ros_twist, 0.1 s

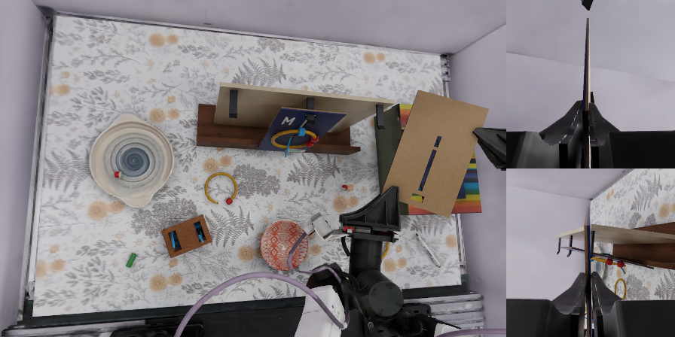R 444 -293 295, 77 62 -16, 9 -35 -93, 4. L 335 -141 229, 99 -6 11, -8 35 93, 4. Camera 315 218 702, 12 -19 -97, -1 -98 19

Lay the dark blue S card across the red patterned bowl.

right_twist: {linear: {x: 0.000, y: 0.000, z: 0.000}, angular: {x: 0.00, y: 0.00, z: 0.00}}
right_gripper: {position: 0.000}
left_twist: {linear: {x: -0.014, y: -0.009, z: 0.012}, angular: {x: -0.04, y: -0.02, z: -0.02}}
left_gripper: {position: 0.000}
